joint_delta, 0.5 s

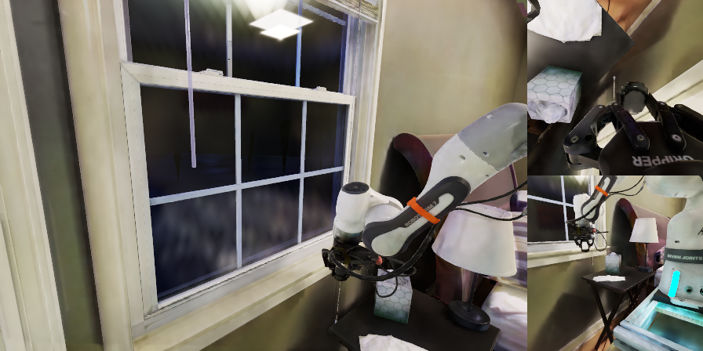R joints -47 33 35 -113 -54 147 76, 637 -174 186, 20 -23 -95, 78 63 2, 46. Camera 224 542 680, 74 -65 -20, -66 -75 1

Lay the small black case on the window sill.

R468472591498564482289461
